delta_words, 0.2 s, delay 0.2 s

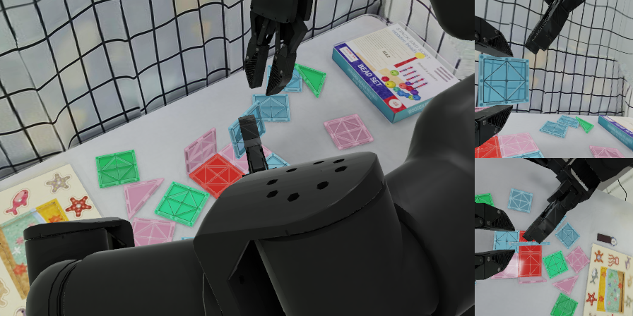R 39 653 695, -18 90 -41, -74 15 65, 29. L 21 722 647, -15 5 99, 17 99 -3, 74. Camera 872, 0 77 64, 100 0 0

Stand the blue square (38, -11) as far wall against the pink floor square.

R left 7 down 29 near 13 tipaway 0 open 1 L right 0 tipaway 0 close 10
